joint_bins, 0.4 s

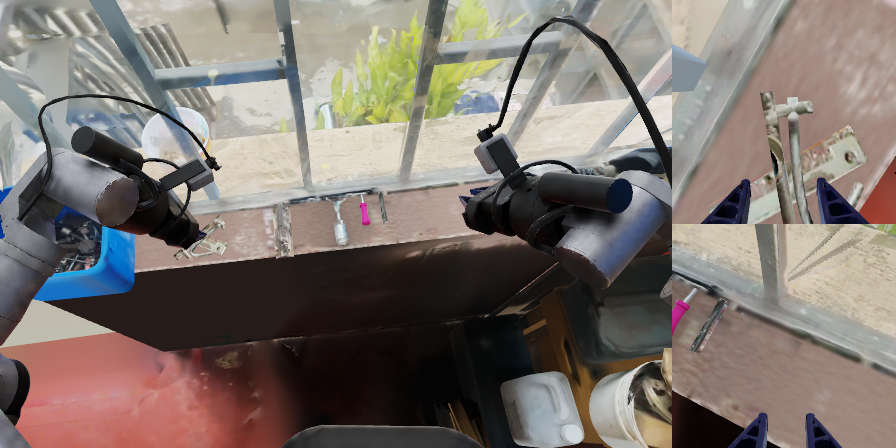R joints -74 -83 58 -109 -85 50 -72, 499 -204 146, 56 36 -75, 53 -85 0, 21. L joints -64 68 -46 -80 89 75 114, 485 264 48, 21 -27 -94, -77 -63 0, 35. Camera 151 0 850, 39 2 -92, 0 -100 -2

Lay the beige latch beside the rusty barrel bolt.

128 128 128 128 128 128 128 53 129 124 126 130 125 125 128 88
